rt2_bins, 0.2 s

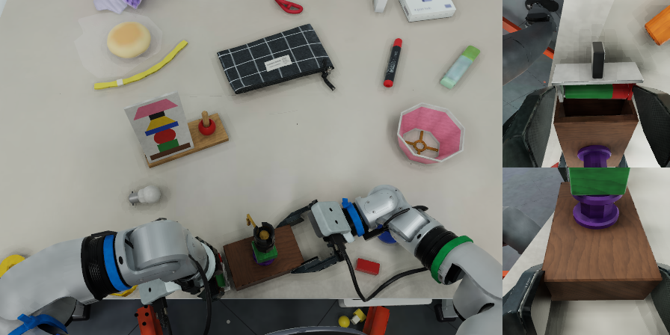R 233 -54 18, -17 91 -38, 98 19 0, 70. L 210 74 32, 4 -20 -98, 99 16 1, 58. Camera 76 32 671, 43 -7 -90, -15 -99 0

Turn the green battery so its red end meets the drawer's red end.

0 128 128 129 129 126 128 78 128 130 135 127 128 128 77
